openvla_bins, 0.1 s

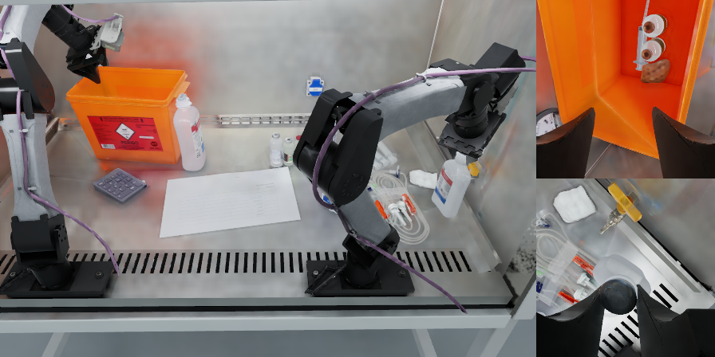R 399 -48 785, 49 25 83, 70 46 -55, 28. L -428 -277 980, 43 44 79, -9 89 -44, 55. Camera 681, -1 -76 -64

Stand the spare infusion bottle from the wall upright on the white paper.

126 127 129 128 127 127 0 128 128 128 128 128 128 161
